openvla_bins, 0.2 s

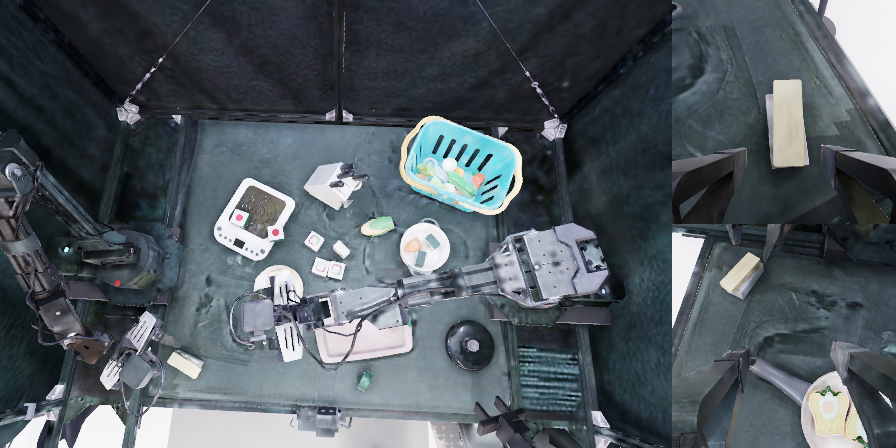R -164 190 724, -79 27 55, -14 -95 26, 52. L -371 294 826, 46 48 75, -50 84 -23, 52. Camera 935, 0 -28 -96

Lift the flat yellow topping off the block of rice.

123 133 126 128 126 123 255 128 128 128 128 128 128 255
